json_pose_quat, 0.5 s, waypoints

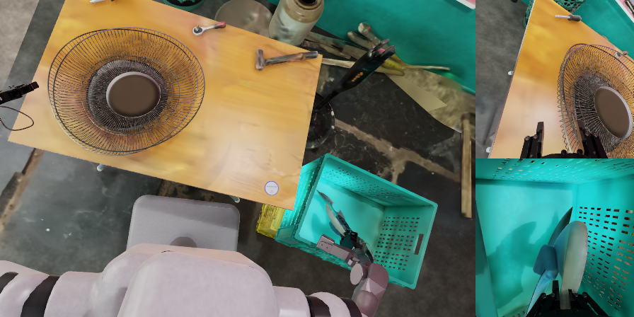R 145 -588 -115, 46 -13 -88, 84 -24 48, 11. L 449 498 119, 69 -39 -61, 4 -82 57, 47. Camera 154 26 1039, 19 -15 -97, 11 -98 17
{"right": {"position": [0.145, -0.588, -0.115], "rotation": [0.200, 0.773, 0.583, 0.149], "gripper": 0.011}, "left": {"position": [0.449, 0.498, 0.119], "rotation": [0.270, 0.887, 0.131, 0.350], "gripper": 0.047}}

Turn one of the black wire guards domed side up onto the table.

{"right": {"position": [0.145, -0.587, -0.107], "rotation": [0.201, 0.773, 0.582, 0.152], "gripper": 0.044}, "left": {"position": [0.449, 0.499, 0.119], "gripper": 0.046}}
